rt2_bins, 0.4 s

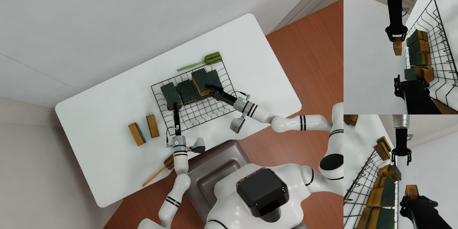R 431 -94 186, 83 47 -29, 34 -4 94, 26. L 423 67 158, 86 -39 -32, -33 5 -94, 61. Camera 329 139 1225, 7 -4 -100, -49 -87 0

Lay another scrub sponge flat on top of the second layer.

0 128 128 128 128 128 128 172 119 140 146 103 153 156 0
